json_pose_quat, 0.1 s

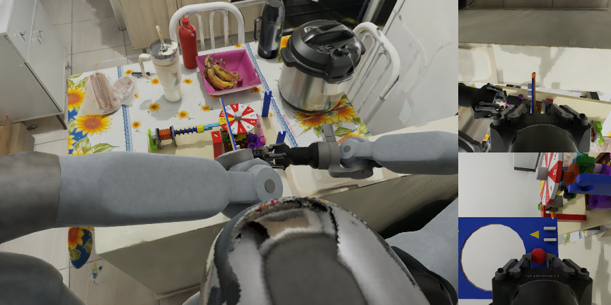R 408 -102 302, 30 94 -16, -1 -16 -99, 26. L 321 -63 360, 47 -16 -87, 2 99 -17, 21. Camera 4 48 1019, 51 -13 -85, -25 -97 0
{"right": {"position": [0.408, -0.102, 0.302], "rotation": [0.638, -0.755, 0.105, -0.112], "gripper": 0.026}, "left": {"position": [0.321, -0.063, 0.360], "rotation": [0.244, -0.012, 0.966, -0.084], "gripper": 0.021}}

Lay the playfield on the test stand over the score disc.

{"right": {"position": [0.407, -0.096, 0.294], "rotation": [0.639, -0.754, 0.104, -0.110], "gripper": 0.000}, "left": {"rotation": [0.243, -0.013, 0.966, -0.085], "gripper": 0.020}}
